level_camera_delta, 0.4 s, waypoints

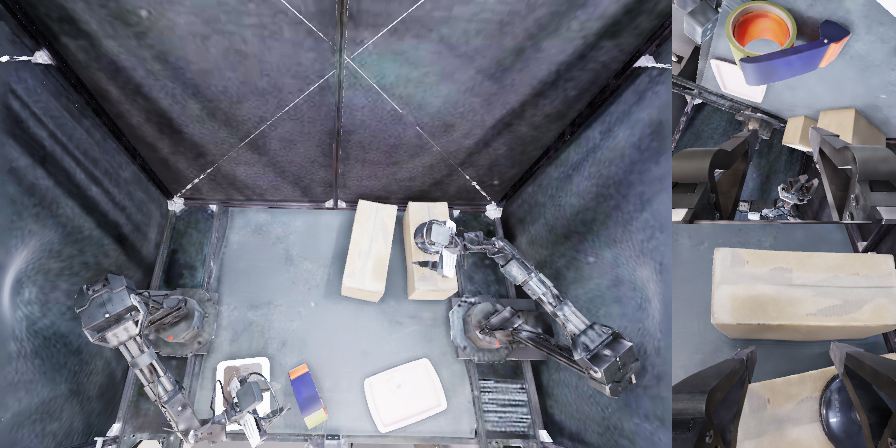R 246 904 345, -69 70 18, 17 -9 98, 59. L -120 967 -23, 76 58 30, -51 24 83, 47. Camera 1143, 2 90 43, 100 -2 0

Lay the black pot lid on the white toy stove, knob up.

R589517565492509506500 L508551417501502468495
